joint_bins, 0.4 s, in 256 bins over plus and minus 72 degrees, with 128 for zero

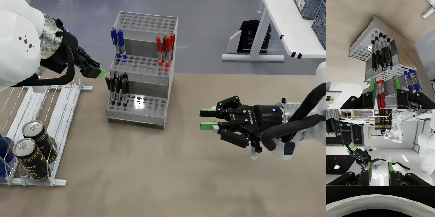R joints 1 -1 5 -147 95 93 35, 406 -103 211, 1 100 0, -100 1 0, 30. L joints -21 -7 1 -131 -36 152 -117, 568 165 217, 36 -47 -81, 81 58 3, 34. Camera 8 5 719, 65 -2 -76, 0 -100 2

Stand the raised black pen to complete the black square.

128 128 128 128 128 128 128 87 133 102 129 114 136 114 123 98
